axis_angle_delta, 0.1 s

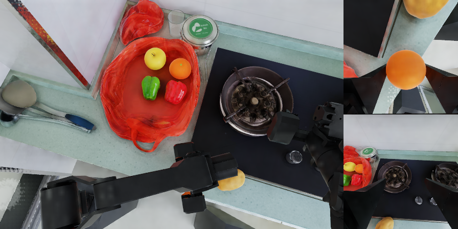R 355 -255 274, 75 2 -66, 3 -100 1, 86. L 168 -37 41, -1 1 -100, -91 -42 1, 71. Camera 138 -3 752, 29 9 -95, 27 -96 -1

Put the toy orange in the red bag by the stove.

right rotation: -0.42 0.57 0.71 0.1
left position: 0.0 0.0 2.6; rotation: -0.86 -0.50 -0.02 0.1; gripper: 3.0
